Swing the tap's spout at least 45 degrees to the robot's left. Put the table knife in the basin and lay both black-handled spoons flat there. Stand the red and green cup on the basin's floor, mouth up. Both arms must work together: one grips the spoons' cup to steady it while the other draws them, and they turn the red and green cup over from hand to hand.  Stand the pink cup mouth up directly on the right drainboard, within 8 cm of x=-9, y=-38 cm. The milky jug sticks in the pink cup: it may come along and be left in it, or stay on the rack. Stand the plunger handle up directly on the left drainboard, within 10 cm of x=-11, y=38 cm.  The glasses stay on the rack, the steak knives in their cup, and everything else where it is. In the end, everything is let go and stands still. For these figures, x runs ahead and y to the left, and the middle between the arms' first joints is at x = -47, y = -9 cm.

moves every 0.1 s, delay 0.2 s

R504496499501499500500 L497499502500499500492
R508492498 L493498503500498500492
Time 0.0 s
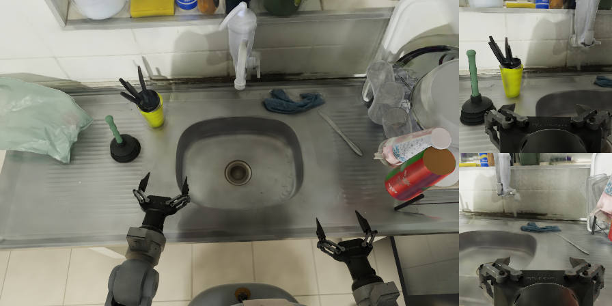C566 R566712301483528594598500518102e593656147 L458713328512528595599498488102e434687166

R517484495503498499500 L485494507500496501484
R522476493505496499500e526470498 L479492510500495501489e489502509
R516485494503497498500e523477500 L486492508501497500493e485500507
R515485494502497498500 L487494507501497501490
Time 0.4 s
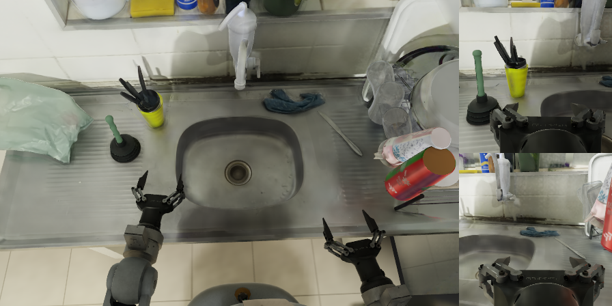C566 R573705299480523595598499521102e597650146 L452712331507529596600498493085e433688168

R520478493504497500500 L482494508500496501491
R524476493504496499500 L479492510500495501493
R525478493504496498500 L478491511501495501489
R527477494504496498500 L479491511501494501491e493505511
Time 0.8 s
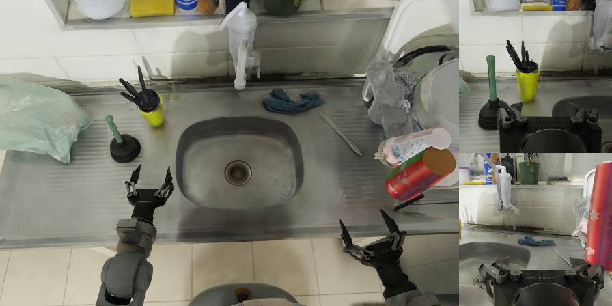C566 R579697297476518595597498525102e603642146 L446710333502529596600500498076e431689171

R527480495503497498500 L478493510500494501494e491504511
R528481498503497498500 L481493510500496501490
R529481500504496498500 L478492510500495501491
R528483501504497498500 L478492510500495501493
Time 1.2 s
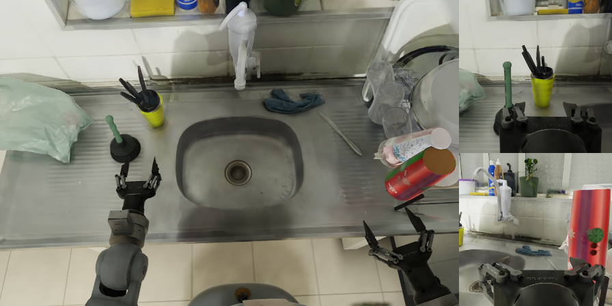C566 R589688295471513595595496529102e607634146 L438707337495528596600500505066e429691175

R530485503503497498500 L479492510501495501489
R530485505503497499500 L479493510501495501491e492504512
R530486506503498498500e507507505 L480494509500495501494e490503512
R519492503e500509501 L488495506
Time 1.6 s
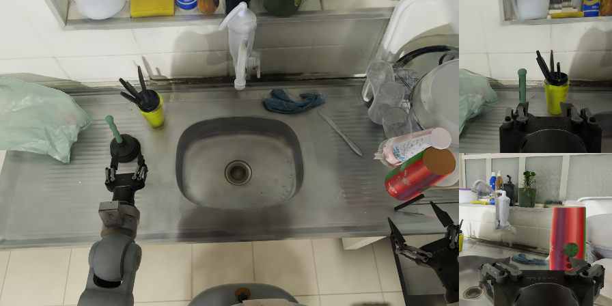C566 R601680297467508594594493534102e611631148 L430704341488528595599501512052e429693179

R517491504502499499500 L490496505500498500500
R515492503 L489497505500497500500
R516492504502499499500 L489496505500497501500
R512494503 L492497504e489498506
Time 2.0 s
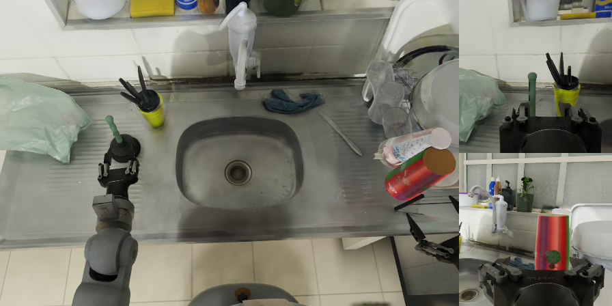C566 R608677298465506594593491535102e614633149 L425702343484528595599503516051e426694182

R510495503 L493498503500498500500e486496505
R507496502501499500500e500507501 L495498503
R506497501e500508501 L498499503
R508496502 L496498503
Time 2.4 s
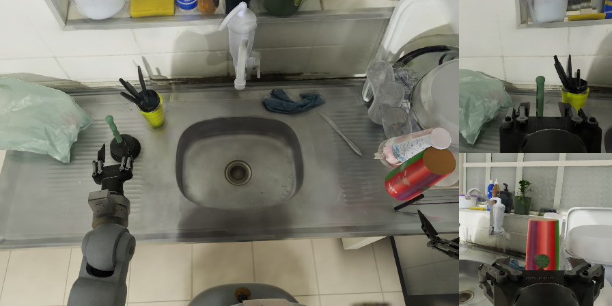C566 R611675299464505593593491537102e615633150 L422701344481528594598503519051e424694184

R508496502501500500500 L495498502500499501500
R507496502 L495498502e489496504
R504498501 L497499502e489496503
R502499500
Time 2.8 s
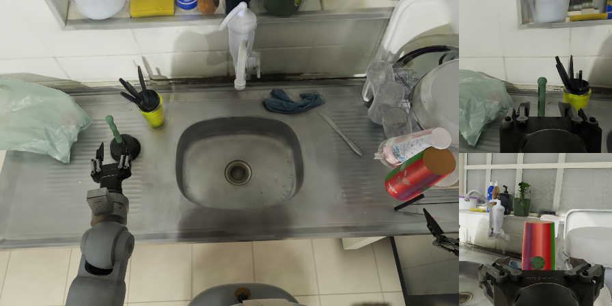C566 R614673300464504593593490537102e616635151 L420701345480528594598503520051e423694185

hold
hold
hold
R499500504 L499501503
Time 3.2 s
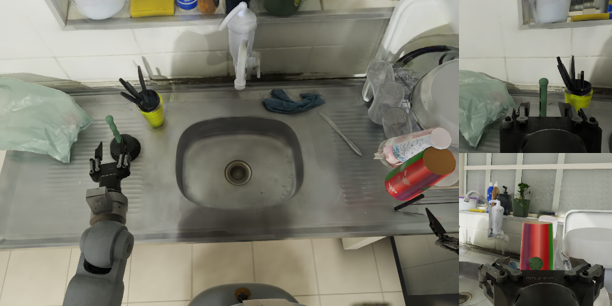C566 R614673300464504593593490537102e616635151 L420701345480528594598504520051e421693186

R497500507 L499501506
R493500514500499500495 L498503513500499500494
R490500519500499500495 L497506517500500500494
R486500526500499500494 L495508522500500500493e487502522
R484500529 L494510525e485501525
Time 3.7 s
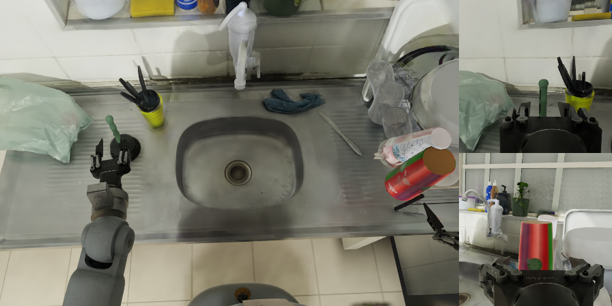C566 R613673304464504593593490537099e620637154 L420701350480528594598503520046e419694190

R484499527 L495508524
R486499523 L495509520
R490499516 L496506514
R492499511 L498504510
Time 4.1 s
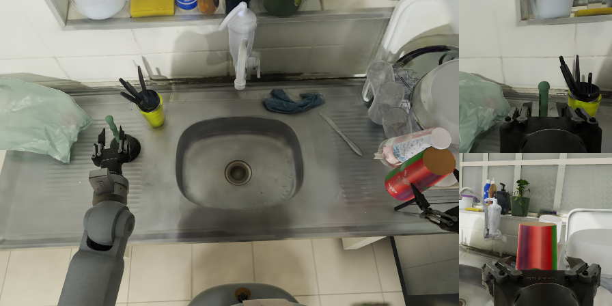C566 R608674315464505593593490537096e626640160 L418705359480528594598503520043e416695198

R496500506500500500492 L500502505500500500492e492497506
R497500502500500500492 L500501502500500500492e492496502
R498500500500500500484 L500500500500500500484
R499500500500500500484 L501500500500500500484
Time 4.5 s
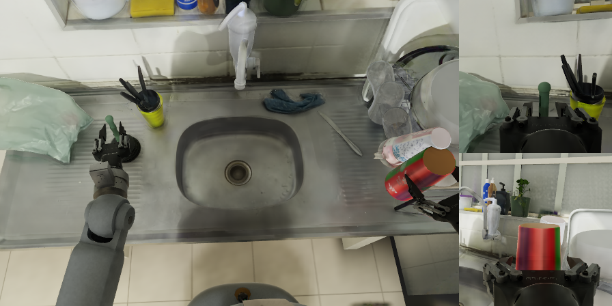C566 R607674318463504593592490537090e628642163 L417705362479528594598503520036e415696201

R499500500500500500484 L500500500500500500484
R499500500500500500484 L500500500500500500484
R499500500500500500484 L500500500500500500486
R500500500500500500484 L500500500500500500489
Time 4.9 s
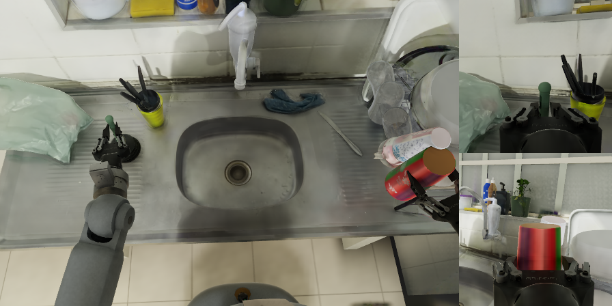C566 R607674318463504593592490537073e628642163 L417705362479528594598503520016e414695202

R500500500500500500492 L500500500500500500491
R500500500500500500492 L500500500500500500492
R500500500500500500492 L500500500500500500495
L501500500500500500495
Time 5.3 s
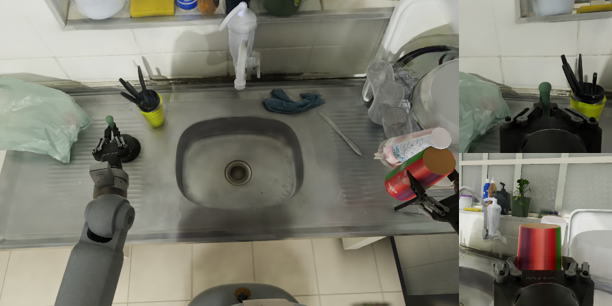C566 R607674318463504593592490537073e628642163 L417705362479528594598504520011e414695202

R500500499501500500490 L500498499
L499496498
R500500497502499500490 L497491495
R500499496503499500490 L494486493
